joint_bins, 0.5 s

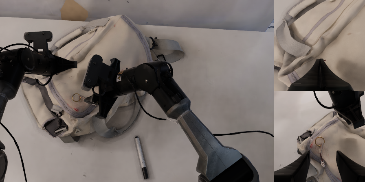R joints 39 128 -126 36 62 -53, 373 142 220, 7 71 -70, 99 -11 -2, 47. L joints 0 110 -89 -16 47 8, 482 268 150, 45 -16 -88, -1 -99 17, 0. Camera 84 -1 895, 41 3 -91, 8 -100 0

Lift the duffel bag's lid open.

131 135 117 131 136 121 121 128 128 128 128 128 126 0
